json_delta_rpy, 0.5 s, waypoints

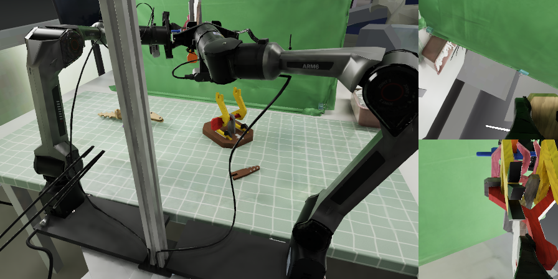R 254 14 413, 87 48 10, -49 87 0, 30. L 496 141 340, 66 -74 -12, 37 18 91, 24. Camera -390 -207 531, 81 25 -54, 29 -96 0

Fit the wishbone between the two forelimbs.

{"right": {"position": {"x": -25.4, "y": -19.1, "z": -1.3}, "rotation": {"roll": 0.2, "pitch": 0.1, "yaw": -0.5}, "grip": 0.29}, "left": {"position": {"x": 0.0, "y": -0.1, "z": 0.0}, "rotation": {"roll": -0.2, "pitch": 0.2, "yaw": 0.0}, "grip": 0.00}}
